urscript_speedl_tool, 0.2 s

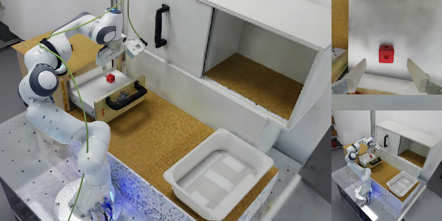R -229 1004 1461, -11 99 5, -49 -1 -87, 80. Camera 1182, 4 65 76, 100 -6 0

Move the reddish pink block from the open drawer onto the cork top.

speedl(in_tool([0.005, 0.002, 0.065, 0.02, 0.03, 0.10]), a=5)
rq_move(0)
